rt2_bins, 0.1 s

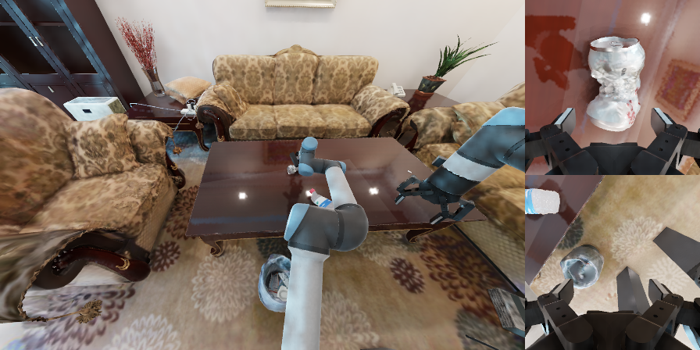R 434 -85 865, -13 14 -98, -76 -65 0, 85. L 973 100 569, 40 -9 -91, 88 31 36, 85. Camera 208 405 1285, 69 -4 -72, -5 -100 1

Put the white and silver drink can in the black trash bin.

0 128 128 128 128 128 128 1 128 128 126 128 128 128 0
